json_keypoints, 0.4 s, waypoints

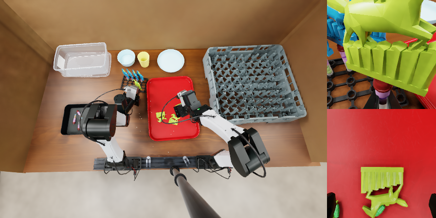R 314 -90 59, 44 20 -88, 41 -91 0, 87. L 424 177 54, 86 -39 -32, -42 -91 0, 9. Camera 29 30 895, 31 -1 -95, -2 -100 0
{"right": {"points": [260.7, -113.8, 163.7, 291.3, -41.4, 58.5, 335.7, -138.7, 58.8]}, "left": {"points": [321.0, 223.9, 93.0, 418.2, 163.5, 54.2, 430.3, 189.9, 54.1]}}

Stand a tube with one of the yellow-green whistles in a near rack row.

{"right": {"points": [260.8, -113.7, 163.7, 291.1, -41.0, 58.4, 335.9, -138.7, 58.7]}, "left": {"points": [331.8, 223.8, 84.3, 430.3, 166.2, 45.2, 440.3, 187.6, 46.2]}}
